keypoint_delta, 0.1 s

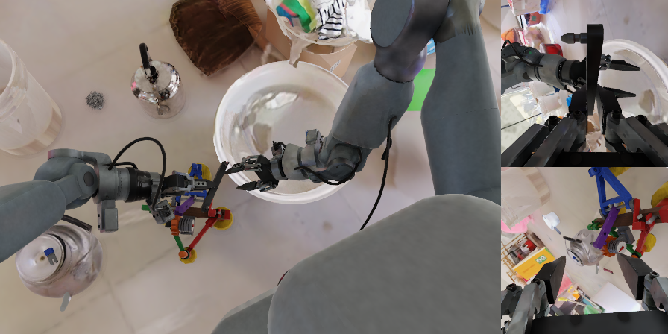R -44 892 258, -83 55 -5, 50 72 -48, 59. L -83 766 209, 84 53 14, -53 85 2, 10. Camera 1198, 0 95 31, 100 0 0

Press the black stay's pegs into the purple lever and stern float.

R490528481494478509485488498 L500500500505492500494508500
